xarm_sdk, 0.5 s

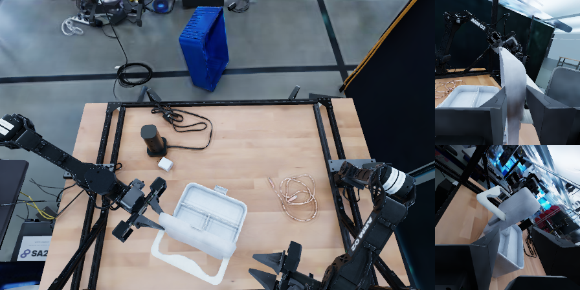R -278 -77 243, 41 89 -17, 69 -18 70, 43. L -174 162 246, -54 -84 -3, -84 52 16, 20. Camera -261 16 923, 42 0 -91, -2 -100 0
right.set_servo_cartesian([-278.1, -76.5, 242.6, 103.9, -43.5, 145.6])
right.set_gripper_position(459)
left.set_servo_cartesian([-174.0, 162.0, 245.5, 101.5, -80.6, -43.7])
left.set_gripper_position(216)

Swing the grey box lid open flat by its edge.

right.set_servo_cartesian([-278.1, -76.5, 242.6, 104.0, -43.5, 145.6])
right.set_gripper_position(465)
left.set_servo_cartesian([-234.7, 189.6, 225.2, 255.4, -64.8, -196.6])
left.set_gripper_position(101)
